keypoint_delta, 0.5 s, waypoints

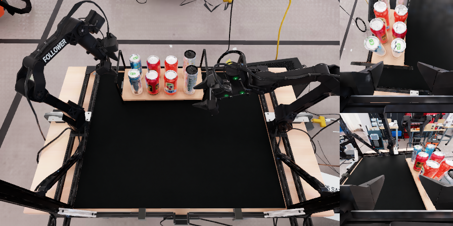R 101 743 519, -90 43 7, 8 0 100, 79. L -230 730 667, 50 86 2, 8 -2 -100, 78. Camera 963, 0 86 51, 100 0 0

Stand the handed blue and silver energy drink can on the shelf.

done
